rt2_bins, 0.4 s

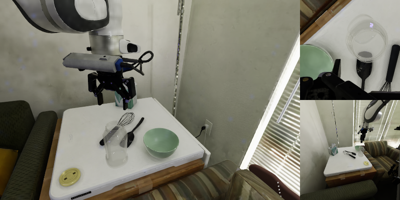R 610 -21 246, 0 -2 -100, -27 96 -1, 88. Camera 319 -346 484, 76 48 -44, 55 -83 4

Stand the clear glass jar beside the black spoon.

0 128 128 128 128 128 128 0
